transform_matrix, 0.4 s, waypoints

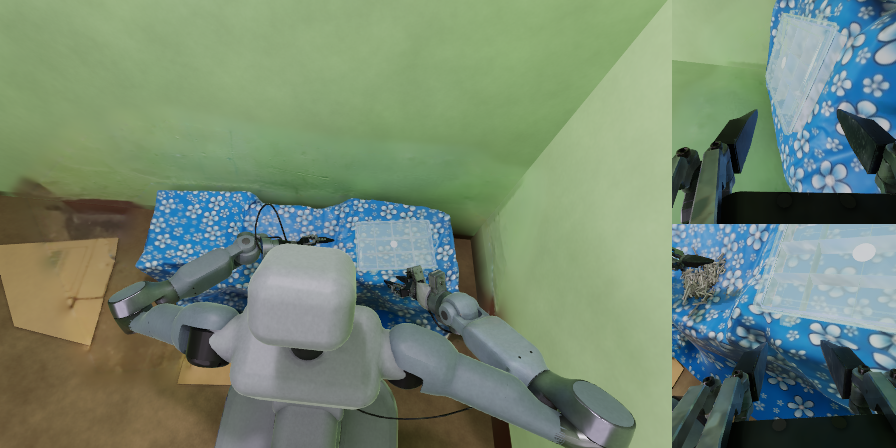R 301 -233 128, 50 50 -70, 49 -84 -25, 50. L 402 -6 132, 27 -93 -25, -22 19 -96, 70. Camera -127 -49 1235, 49 2 -87, 9 -100 3
right matrix: 0.712 0.490 0.503 0.301 0.219 -0.836 0.504 -0.233 0.667 -0.249 -0.702 0.128; gripper: 0.050
left matrix: -0.937 -0.222 0.270 0.402 -0.313 0.190 -0.931 -0.006 0.155 -0.956 -0.248 0.132; gripper: 0.070

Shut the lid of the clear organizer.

right matrix: 0.712 0.490 0.503 0.301 0.219 -0.836 0.504 -0.232 0.667 -0.248 -0.702 0.128; gripper: 0.051
left matrix: -0.938 -0.223 0.265 0.400 -0.309 0.191 -0.932 -0.008 0.157 -0.956 -0.248 0.134; gripper: 0.071
